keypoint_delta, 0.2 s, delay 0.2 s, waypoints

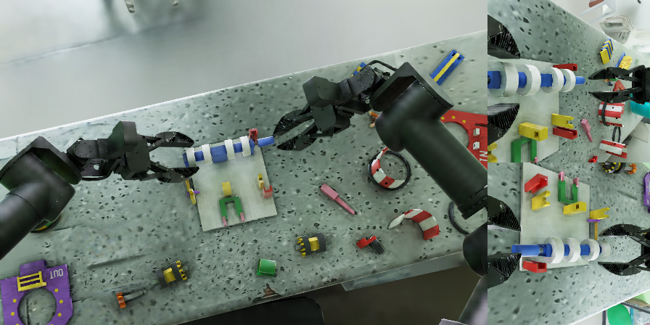R 86 939 366, -68 72 -17, -24 0 97, 26. L -118 954 329, 84 50 19, 22 0 -98, 55. Camera 1018, 0 95 31, 100 0 0

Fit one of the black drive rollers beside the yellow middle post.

R469477463522506462497506530 L456474483502499496500498505
